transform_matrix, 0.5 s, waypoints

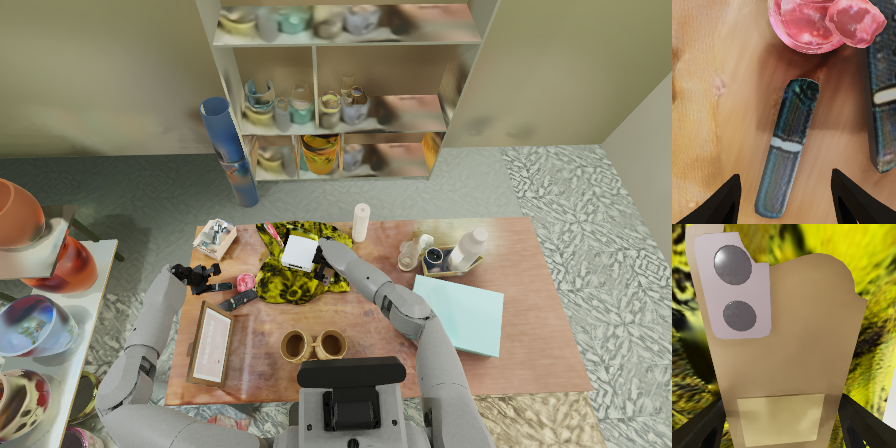R 686 36 38, 6 -2 -100, 39 92 1, 69. L 599 522 86, 19 -29 -94, -93 -36 -8, 55. Camera 80 36 1452, 50 -3 -87, -4 -100 1
right matrix: -0.917 0.395 0.064 0.686 0.394 0.919 -0.019 0.036 -0.066 0.008 -0.998 0.038; gripper: 0.069
left matrix: 0.311 -0.930 0.194 0.599 -0.888 -0.357 -0.290 0.522 0.339 -0.082 -0.937 0.086; gripper: 0.055

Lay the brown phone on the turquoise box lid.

right matrix: -0.919 0.306 0.249 0.621 0.357 0.914 0.193 -0.010 -0.169 0.267 -0.949 0.174; gripper: 0.056
left matrix: 0.311 -0.930 0.194 0.600 -0.887 -0.358 -0.291 0.521 0.340 -0.082 -0.937 0.087
